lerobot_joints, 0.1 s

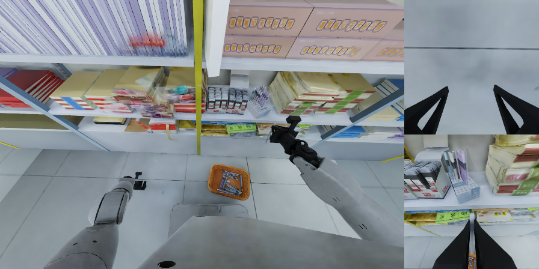R joints 16 -54 7 129 -64 -21 -39, 518 -309 656, 92 0 -40, -2 -100 -5, 7. L joints 17 25 -4 -6 -4 22 27, 308 576 49, 0 0 -100, 0 -100 0, 89. Torso joints -611. Base. Camera 160 61 1153, 53 0 -85, 2 -100 1
{"right_j1.pos": 16.2, "right_j2.pos": -53.6, "right_j3.pos": 7.2, "right_j4.pos": 128.9, "right_j5.pos": -64.0, "right_j6.pos": -21.3, "right_j7.pos": -38.6, "right_grip.pos": 8, "left_j1.pos": 16.7, "left_j2.pos": 25.4, "left_j3.pos": -3.8, "left_j4.pos": -6.5, "left_j5.pos": -3.8, "left_j6.pos": 21.6, "left_j7.pos": 26.7, "left_grip.pos": 99, "t1.pos": -610.9, "forward.pos": 0.0, "left.pos": 0.0, "turn_left.pos": 0.0}

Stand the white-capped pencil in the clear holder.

{"right_j1.pos": 13.7, "right_j2.pos": -55.4, "right_j3.pos": 3.7, "right_j4.pos": 131.7, "right_j5.pos": -65.6, "right_j6.pos": -26.8, "right_j7.pos": -39.9, "right_grip.pos": 3, "left_j1.pos": 16.7, "left_j2.pos": 25.4, "left_j3.pos": -3.8, "left_j4.pos": -6.5, "left_j5.pos": -3.8, "left_j6.pos": 21.6, "left_j7.pos": 26.7, "left_grip.pos": 99, "t1.pos": -610.9, "forward.pos": -0.3, "left.pos": -0.1, "turn_left.pos": 0.0}
